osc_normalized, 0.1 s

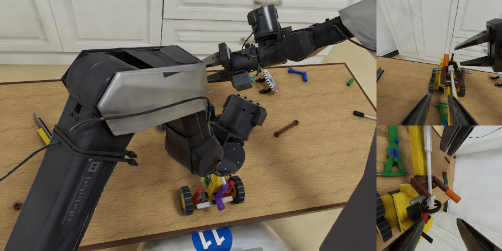R 453 -9 476, 19 84 -50, -6 52 85, 52. L 330 38 460, 82 9 -56, 15 -99 7, 28. Camera -39 181 992, 54 -20 -81, -19 -97 12

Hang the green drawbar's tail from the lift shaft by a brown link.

[0.037, 0.036, 0.017, -0.001, -0.026, -0.001, -0.10, 0.017, 0.057, 0.011, -0.019, 0.030, 0.019, 0.38]
